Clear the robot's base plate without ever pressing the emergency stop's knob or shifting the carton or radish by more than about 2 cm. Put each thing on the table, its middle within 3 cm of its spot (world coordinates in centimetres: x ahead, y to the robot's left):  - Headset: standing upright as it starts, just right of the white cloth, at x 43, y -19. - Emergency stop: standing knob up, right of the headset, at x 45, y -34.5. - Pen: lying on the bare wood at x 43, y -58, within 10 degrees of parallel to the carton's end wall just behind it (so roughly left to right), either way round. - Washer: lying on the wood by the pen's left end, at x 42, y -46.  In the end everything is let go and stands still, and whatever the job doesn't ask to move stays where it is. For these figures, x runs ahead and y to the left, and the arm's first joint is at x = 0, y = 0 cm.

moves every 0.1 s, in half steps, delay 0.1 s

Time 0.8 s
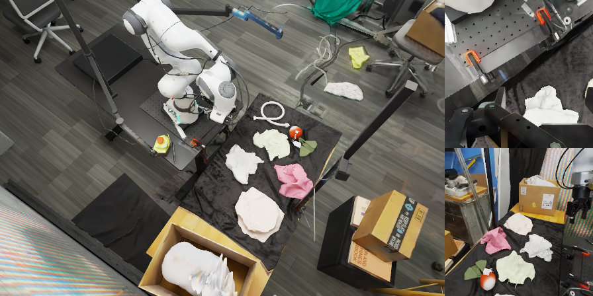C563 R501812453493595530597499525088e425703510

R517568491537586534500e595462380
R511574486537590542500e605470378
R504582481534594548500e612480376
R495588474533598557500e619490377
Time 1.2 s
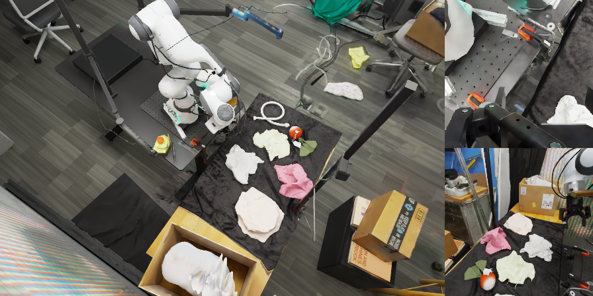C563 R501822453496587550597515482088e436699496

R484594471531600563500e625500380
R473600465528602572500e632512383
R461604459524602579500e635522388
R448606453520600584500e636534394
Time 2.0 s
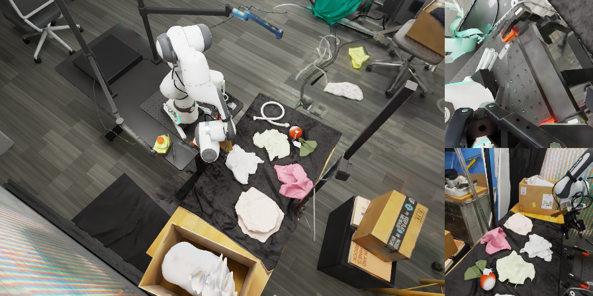C563 R484850445501571570508570429088e468704468

R391582432496586595500e627576441
R384572429492582593500e623580450
R380560428489578590500e616584457
R380548426486572586500e609586464
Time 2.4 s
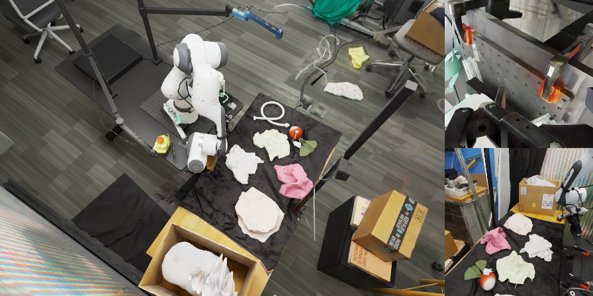C563 R467861437499572569447558438088e483713459

R382536425484566583500e601586472
R386524427480560577500e592584480
R394514427477554572500e583580488
R403506431478548565500e574574492
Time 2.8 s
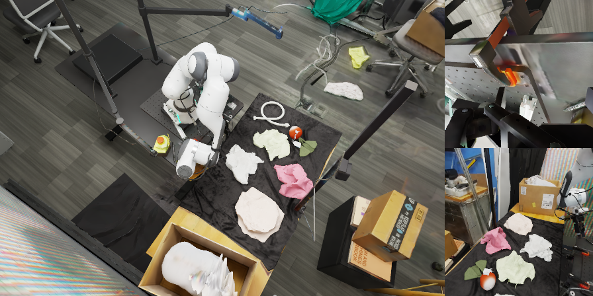C563 R449865428493576565413527459088e495724455

R414498437479542557500e564568496
R428494443479536549500e555562498
R439492451481530540500e545552501
R455492458484522532500e535542501
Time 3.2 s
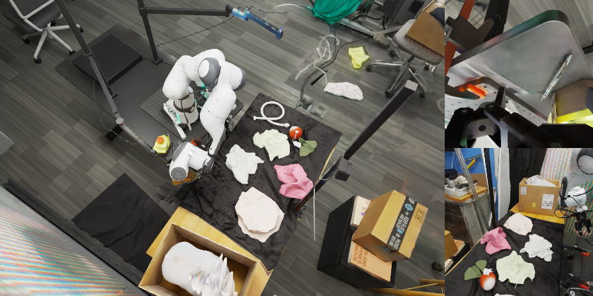C563 R439864422486579560403502474088e502731454

R472494469488514521500e525530503
R486496478492508512500e517518503
R495496485493504507500
R500498488494504503500
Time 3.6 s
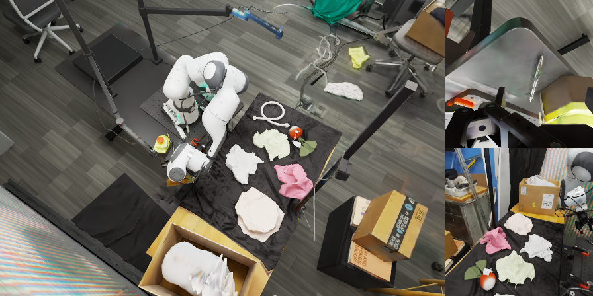C563 R433863419481579558402491481088e505736454

R504498489
R504498489
R504496491
R504496491
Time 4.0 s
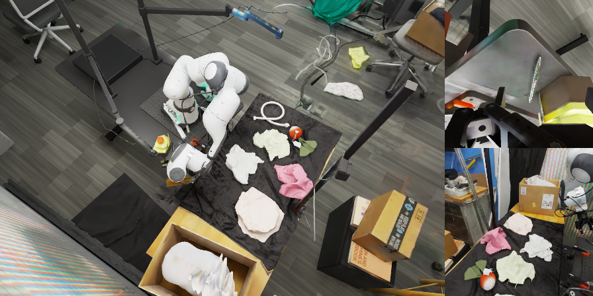C563 R433863418481580557402490482088e506736454

R503498495
R504500497
hold
hold
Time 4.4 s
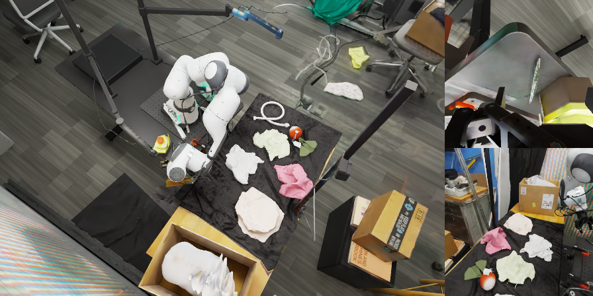C563 R434863417481580556402489483088e506736455

hold
R498516513500500500460
R496530523500500500460
R494544534502500500460
R490554543502498500460
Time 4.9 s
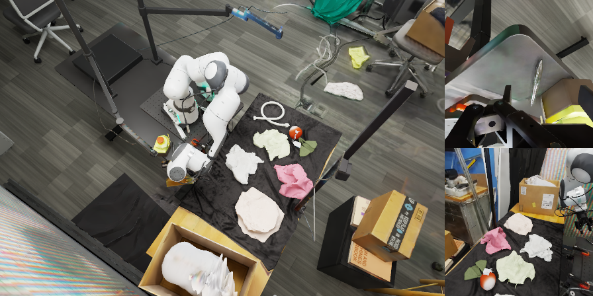C563 R435865418482581556402489483066e507737454

R484554544502498500466
R482552542502498500475
R482538534504498499484
R485530525504498497493
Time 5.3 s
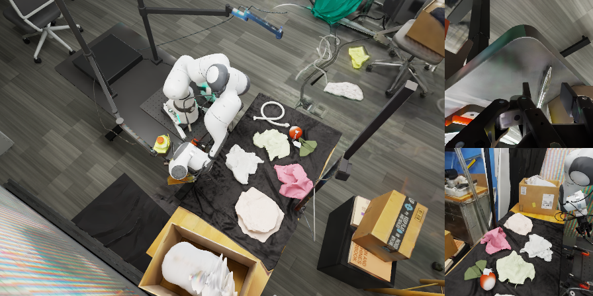C563 R434872423481581556402488484032e508739454

R487522519
R489520516
R489516514
R490512512
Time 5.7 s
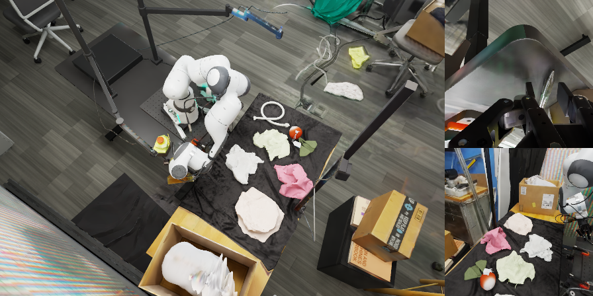C563 R433874424480580556402487484032e508741453

R490510512501498496468
R492508510501498496468
R492508512501498496470
R492508512503496495480
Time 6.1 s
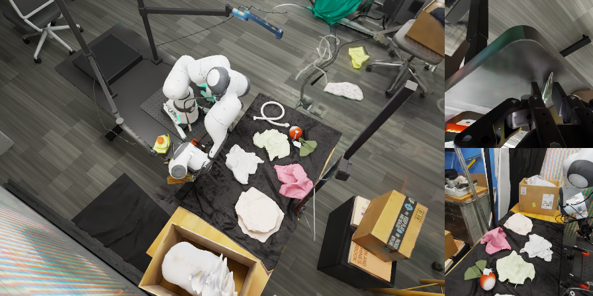C563 R433874425481581556402488484015e508741452

R494506509503498495489
R495506507502498498491
R506490501502500498491
R518476497502500500491
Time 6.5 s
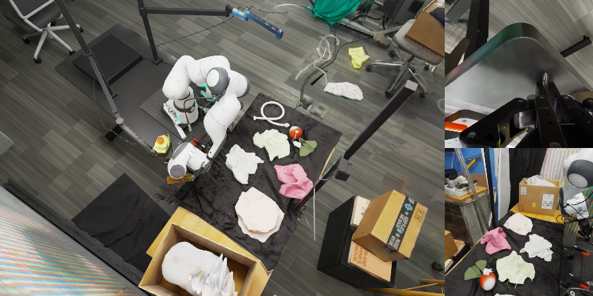C563 R432875425481580556402489483009e508741452

R531454480
R544434465
R558412450
R568402440
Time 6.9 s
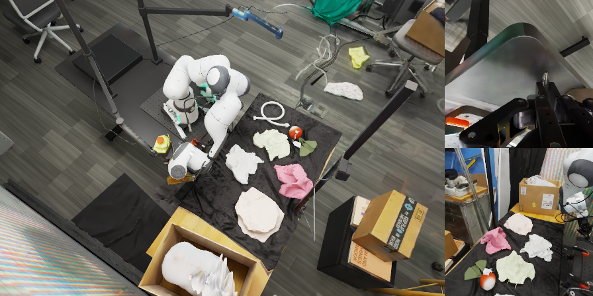C563 R434871423481580556402489481009e508740454

R557422456
R540444476
R525464493
R515474501
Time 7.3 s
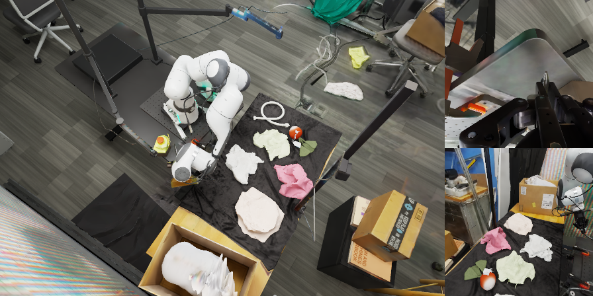C563 R440863416481581555402490481009e508736457

R513476504
R513476502
R514480499
R514484497
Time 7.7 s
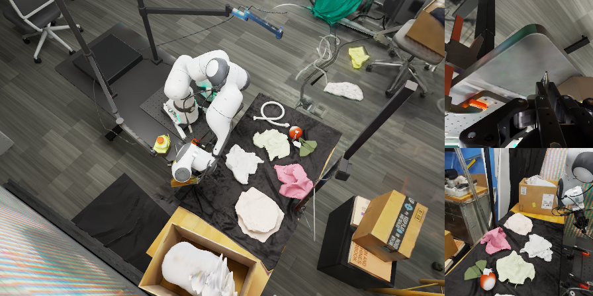C563 R440861416481580557402489482009e507735458

R510492498
R504496501
hold
hold
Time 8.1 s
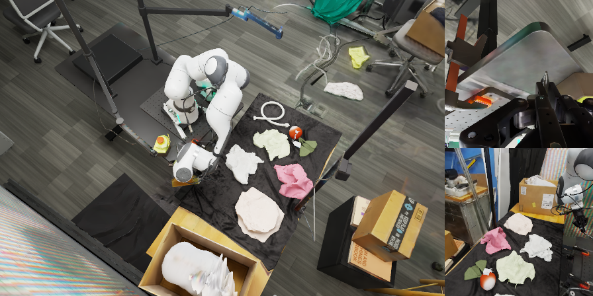C563 R442860416482580557402490483009e507733459

R496502501
R496502503
R496502503
R496502503
R496502501
R496502501
R496502501
R495504473494486491491
R493504442491472483491
R491504414487460476491
R494502395484454471491
